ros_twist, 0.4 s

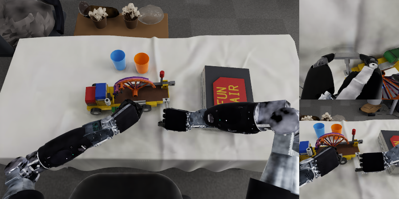R 350 -99 31, 35 30 -89, -5 95 30, 56, tips 29 -4 146, 17 76 143, 2 26 75, -14 30 76, -32 34 79. L 402 46 83, 80 -11 -59, 4 -97 24, 45, tips -16 14 142, -6 82 138, 6 33 70, 22 35 69, 39 39 69. Camera 112 -23 772, 42 0 -91, -1 -100 0

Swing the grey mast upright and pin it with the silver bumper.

right_twist: {linear: {x: 0.000, y: 0.000, z: 0.000}, angular: {x: 0.00, y: 0.00, z: 0.00}}
right_gripper: {position: 0.011}
right_thumb: {thumb_x: 0.000, thumb_y: 0.000, thumb_z: 0.000}
right_index: {index_x: 0.000, index_y: 0.000, index_z: 0.000}
right_middle: {middle_x: 0.000, middle_y: 0.000, middle_z: 0.000}
right_ring: {ring_x: 0.000, ring_y: 0.000, ring_z: 0.000}
right_little: {little_x: 0.000, little_y: 0.000, little_z: 0.000}
left_twist: {linear: {x: 0.033, y: -0.018, z: -0.012}, angular: {x: 0.26, y: -0.11, z: 0.03}}
left_gripper: {position: 0.042}
left_thumb: {thumb_x: 0.000, thumb_y: 0.000, thumb_z: 0.000}
left_index: {index_x: 0.000, index_y: 0.000, index_z: 0.000}
left_middle: {middle_x: 0.000, middle_y: 0.000, middle_z: 0.000}
left_ring: {ring_x: 0.000, ring_y: 0.000, ring_z: 0.000}
left_little: {little_x: 0.000, little_y: 0.000, little_z: 0.000}
